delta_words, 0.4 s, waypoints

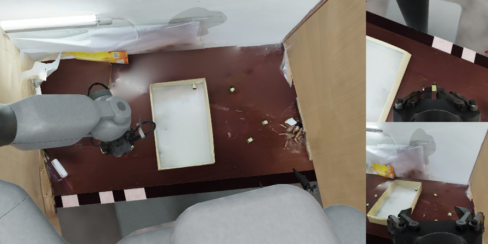R 228 1118 57, -32 51 80, 93 2 36, 89. L -161 1246 133, 3 99 -17, -89 -5 -45, 10. Camera 1340, 0 99 17, 100 0 0

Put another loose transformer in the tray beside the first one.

R right 0 L right 26 up 4 away 21 tipaway 3 ccw 25 tipleft 1 close 6
